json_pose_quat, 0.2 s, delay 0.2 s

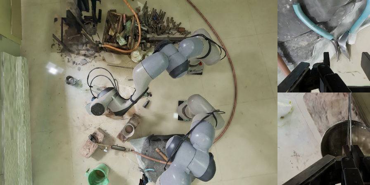R 699 171 162, 24 -19 -95, -94 21 -28, 9. L 344 742 91, -5 -28 -96, 37 89 -28, 47. Camera 408 217 1141, 1 -12 -99, -100 -7 0
{"right": {"position": [0.699, 0.171, 0.162], "rotation": [0.036, -0.610, 0.777, -0.153], "gripper": 0.009}, "left": {"position": [0.344, 0.742, 0.091], "rotation": [0.004, 0.188, 0.972, -0.144], "gripper": 0.047}}

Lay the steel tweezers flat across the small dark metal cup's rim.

{"right": {"position": [0.699, 0.172, 0.162], "rotation": [0.035, -0.610, 0.776, -0.153], "gripper": 0.032}, "left": {"position": [0.344, 0.741, 0.091], "rotation": [0.004, 0.188, 0.971, -0.144]}}
